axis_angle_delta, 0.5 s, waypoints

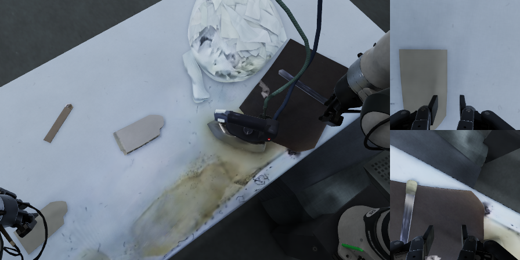R 309 -387 142, 4 -1 -100, -47 88 -3, 43. L 551 397 42, 7 0 -100, 99 15 7, 35. Camera 270 55 813, 27 -18 -95, -57 -82 0

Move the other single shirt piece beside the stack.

right position: 2.4 -12.0 -10.0; rotation: -0.08 -0.10 -0.99 12.0; gripper: 4.3
left position: 0.6 0.2 -0.1; rotation: 0.35 -0.82 -0.45 1.2; gripper: 3.6
